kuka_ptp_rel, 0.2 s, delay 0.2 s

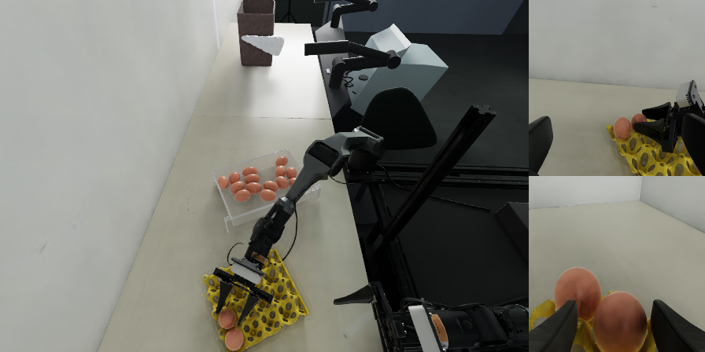R joints 48 154 -114 -47 -28 38, 418 251 65, 37 89 -28, 92 -38 0, 53. L joints 6 1 1 -2 10 -3, 185 309 224, 99 8 -12, 9 -99 5, 98. Camera 330 399 736, 3 -66 -75, -100 -5 0

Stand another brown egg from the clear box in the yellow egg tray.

R: PTP_REL {A1 0.61, A2 -4.44, A3 4.44, A4 2.62, A5 2.61, A6 -2.19}
R: GRIP(54.3)
